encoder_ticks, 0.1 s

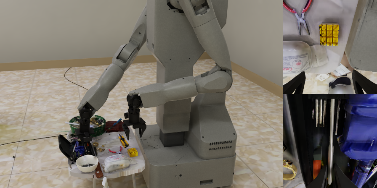R joints -29 -4 63 36 40 -25 47, 516 -14 16, 6 -6 -100, 99 13 5, 12. L joints -25 11 -15 -101 -80 26 73, 259 159 126, 0 0 -100, -99 -16 0, 69. Torso joints -485. Base. Camera 554 1694 937, -20 -92 -34, -98 21 0
1714,2006,2762,2456,2508,1762,2587,12,1764,2168,1878,894,1139,2338,2876,69,-485,0,0,2048

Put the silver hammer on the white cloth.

1711,2012,2759,2444,2506,1767,2582,12,1764,2168,1878,894,1139,2338,2876,70,-485,0,0,2048
